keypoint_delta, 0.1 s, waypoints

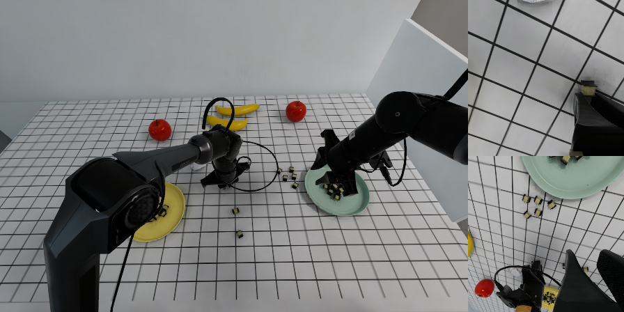R 190 419 281, -24 95 21, 14 25 -96, 30. L -41 570 346, -5 99 13, 91 -1 41, 12. Camera 583, -2 78 63, 100 3 0

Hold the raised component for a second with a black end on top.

R500500501499499502501501494 L501489500490500495512500505
